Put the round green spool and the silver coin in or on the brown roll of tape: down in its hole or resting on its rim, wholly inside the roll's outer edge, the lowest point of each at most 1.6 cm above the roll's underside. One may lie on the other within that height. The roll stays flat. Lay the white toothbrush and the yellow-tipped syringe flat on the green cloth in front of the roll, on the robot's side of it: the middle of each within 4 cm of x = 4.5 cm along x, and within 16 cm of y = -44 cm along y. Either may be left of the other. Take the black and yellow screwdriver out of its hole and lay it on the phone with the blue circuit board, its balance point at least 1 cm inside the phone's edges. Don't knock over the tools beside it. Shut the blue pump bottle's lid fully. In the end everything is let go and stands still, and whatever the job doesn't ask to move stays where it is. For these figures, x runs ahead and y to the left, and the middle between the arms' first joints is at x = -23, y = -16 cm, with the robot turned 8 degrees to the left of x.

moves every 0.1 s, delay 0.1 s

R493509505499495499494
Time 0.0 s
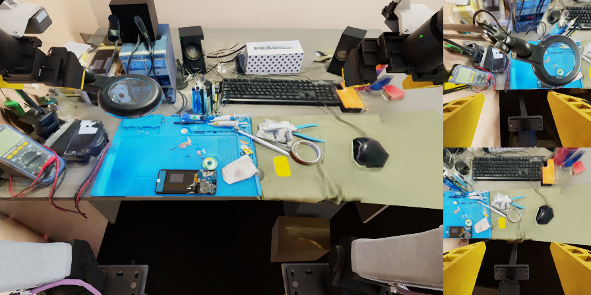C552 R570565337499589545600501500093 L425565336498589546600502500093

R486517510497490498494
R473532520495480497485
R464541530495473495488
R459550537494467494480
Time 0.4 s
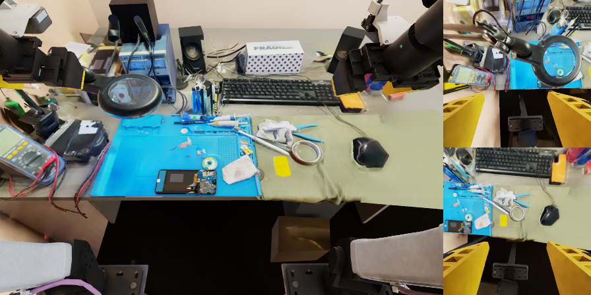C552 R564572339495592539599500512080 L425565336498589546600502500093

R457553541495465494486
R456553542496463494480
R454553542496462495486
R452553541496461495479
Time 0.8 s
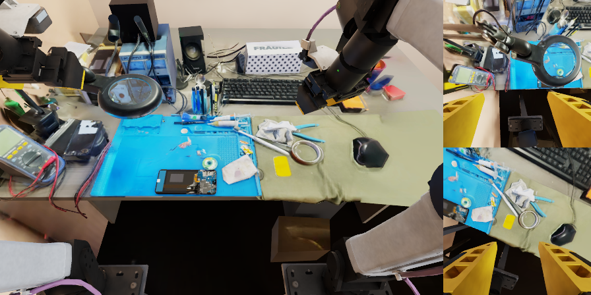C552 R551591349488596525589499546055 L425565336498589546600502500093

R451553540496461496486
R454552538496461497480
R457549537497461498487
R467545529499472500493
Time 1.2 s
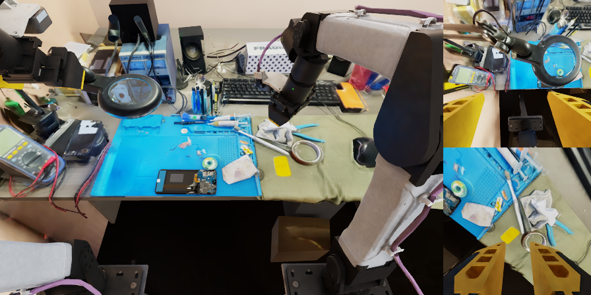C552 R537612359487599509565501576029 L425565336498589546600502500093

R475544519501483502500
R484533511502491503500
R489527506502495503500
R491519503500496503500
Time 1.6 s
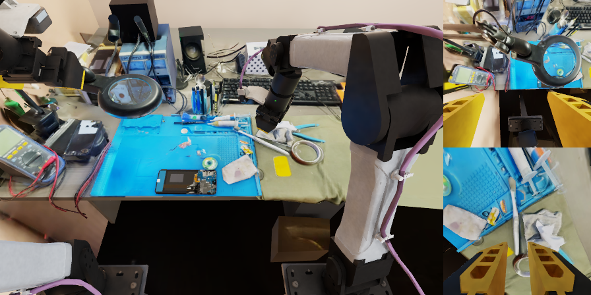C552 R532625365487599507551500586026 L425565336498589546600502500093

R491513500499497503500
R492508498498498502500
R492506496498498502500
R492506495497498502500
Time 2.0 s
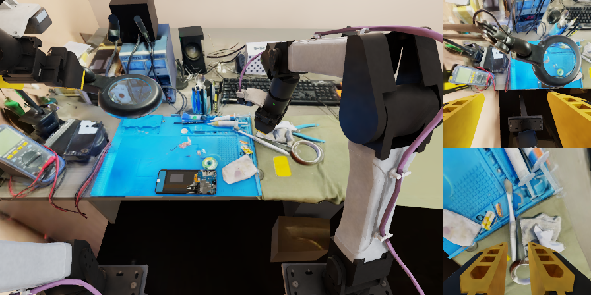C552 R531627367487599510550498586026 L425565336498589546600502500093

R493506494497498502500
R494506495497498502500
R496505495497499502500
R498503497
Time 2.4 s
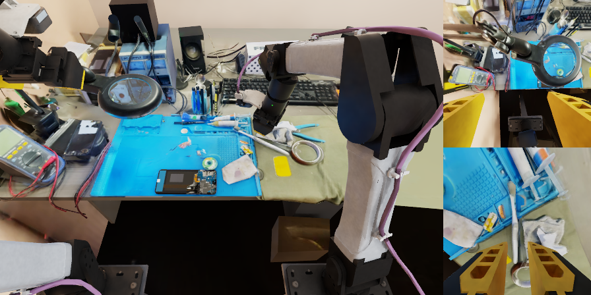C552 R530628366486599508549500587026 L425565336498589546600502500093

R499501498
hold
hold
hold
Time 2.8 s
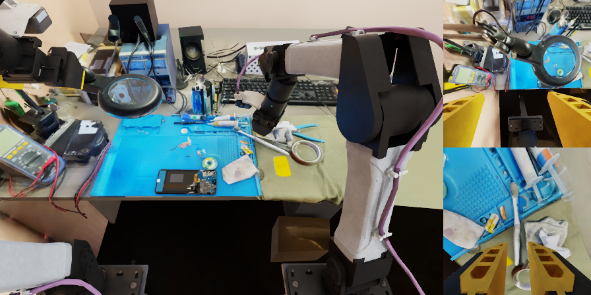C552 R529629365484598507549501587026 L425565336498589546600502500093

hold
R501502498
R501503497500499499500
R501509496
R501513498
R500517500
R500519503
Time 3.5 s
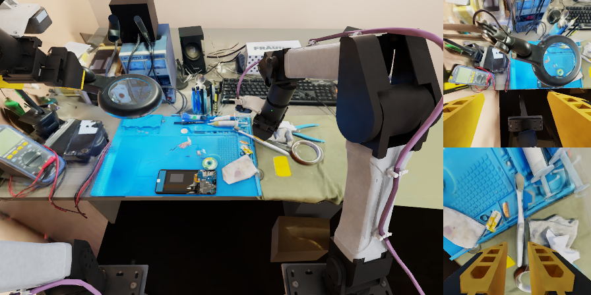C552 R530632363485599505548503587025 L425565336498589546600502500093

R499519505
R499517506
R499513506
R499510506
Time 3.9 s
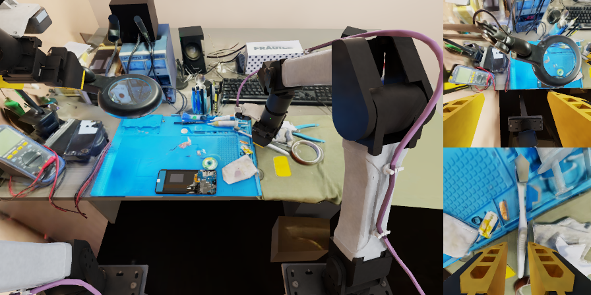C552 R530638362485599504548504587025 L425565336498589546600502500093

R499506505
R499503505
R500501504
R500501503
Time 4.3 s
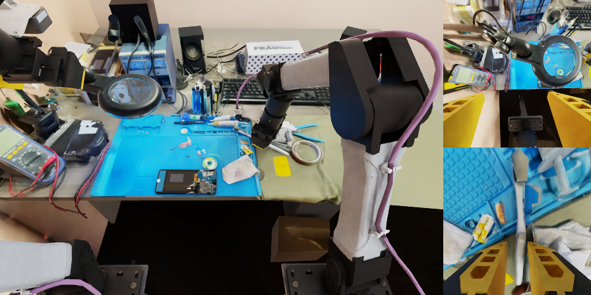C552 R530640363485599505548503588025 L425565336498589546600502500093

R500501502
R500501502
hold
hold
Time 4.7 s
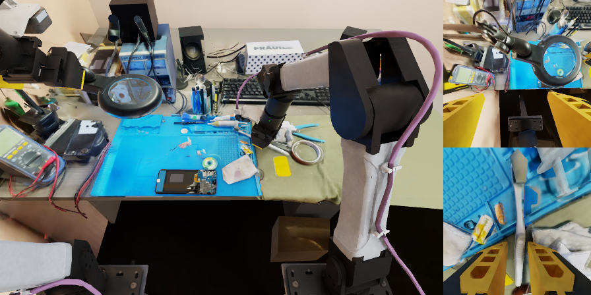C552 R530640363485599506548502588025 L425565336498589546600502500093

hold
hold
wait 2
R501500500500500499491
R501500500500500499491
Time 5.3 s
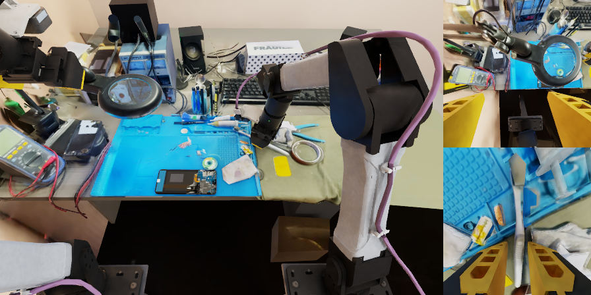C552 R529640364484599506548502588024 L425565336498589546600502500093

R501500500500500500485
R501500500500501500488
R502500500500501500490
R501500500500500500494
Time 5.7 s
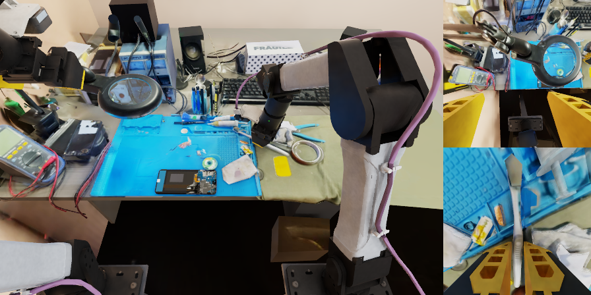C552 R529640364484599506548502588013 L425565336498589546600502500093

R501500500500501500494
R501497500500501500494
R501493500
R501488500
R501482500
R501472501
R501463502
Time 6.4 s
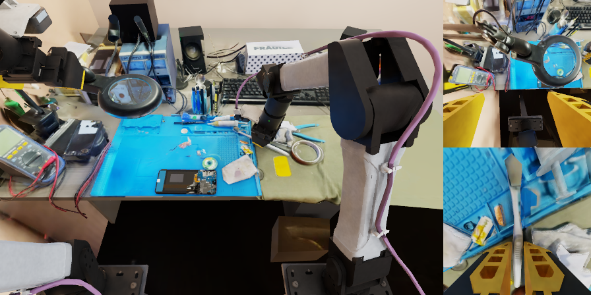C552 R529640364485599506548502588013 L425565336498589546600502500093

R506450499
R512440496502500500490
R534447480502497500490
R554458469502495500490
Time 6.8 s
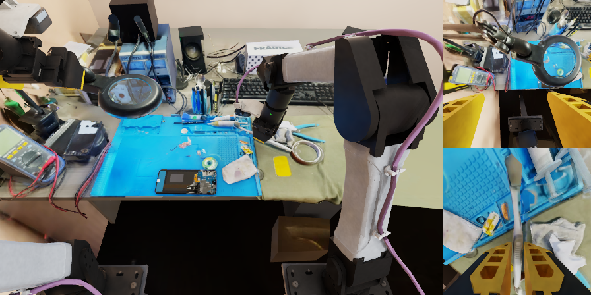C552 R530632363485599505547503588013 L425565336498589546600502500093

R570474457501494500490
R573487450499493500490
R567492450499490501490
R564492453501488502490
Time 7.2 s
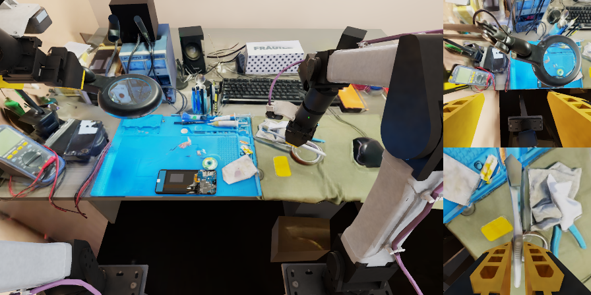C552 R552627351486599505546502589013 L425565336498589546600502500093

R562490455502487503490
R561490455502487503490
R558492455502486504490
R556494454501485504490
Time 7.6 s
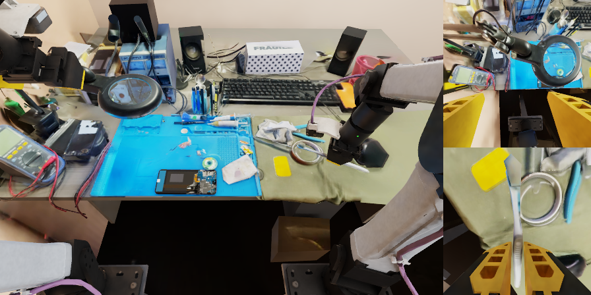C552 R576628338487599504542501591013 L425565336498589546600502500093

R543501460501486504490
R531507467501487504490
R513512478501489504490
R505514488502492504490
